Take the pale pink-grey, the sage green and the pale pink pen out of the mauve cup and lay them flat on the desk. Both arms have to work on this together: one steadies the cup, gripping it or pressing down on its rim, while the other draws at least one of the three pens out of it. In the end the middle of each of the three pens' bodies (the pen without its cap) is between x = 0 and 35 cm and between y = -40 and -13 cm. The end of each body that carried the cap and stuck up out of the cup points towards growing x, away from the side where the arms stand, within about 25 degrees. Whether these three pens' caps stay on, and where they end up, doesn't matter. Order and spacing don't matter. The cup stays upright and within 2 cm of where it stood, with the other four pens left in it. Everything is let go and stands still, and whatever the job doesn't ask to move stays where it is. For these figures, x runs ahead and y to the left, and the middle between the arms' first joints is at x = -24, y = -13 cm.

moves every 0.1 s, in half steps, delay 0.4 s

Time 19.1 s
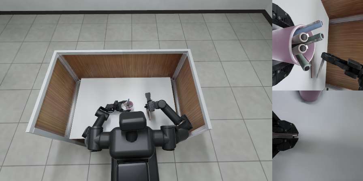C562 R536837377494597524598501521014e593771308 L488841380593531518518500402088e410786294

R507512501
R501504501
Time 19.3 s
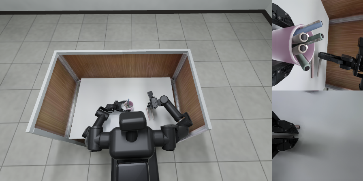C562 R540843376493599515597503522014e593769311 L488841380593531518518500402088e410786294

hold
hold
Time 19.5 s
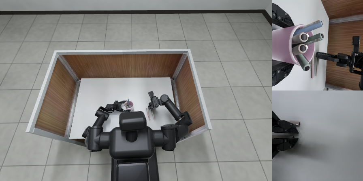C562 R542848376492599511597506522014e593768313 L488841380593531518518500402088e410786294

hold
R503500500501500499516
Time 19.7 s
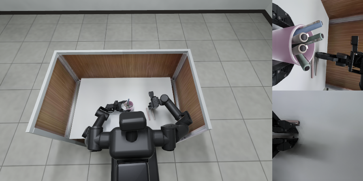C562 R542848376492599511597506522014e593768314 L488841380593531518518500402088e410786294

R503500500500500500516
R501498499500500500514
R501498499500500500506
R497490500
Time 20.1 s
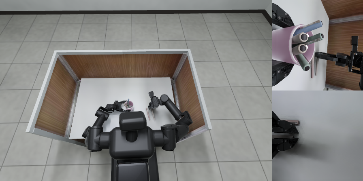C562 R542848377492599511597506522015e593768314 L488841380593531518518500402088e410786294

R496484499501498501500
R480462501506492508500
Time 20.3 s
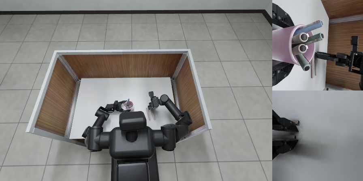C562 R542848377492599511597505522028e593768314 L488841380593531518518500402088e410786294

R466446499509490516500
R438432498516484525500
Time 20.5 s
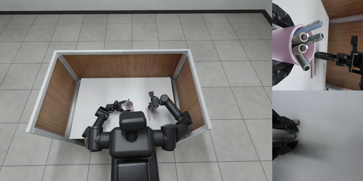C562 R542847376492599511597505522029e593767314 L488841380593531518518500402088e410786294

R419424495522480530500e525492474
R403424492530480532506e522502460
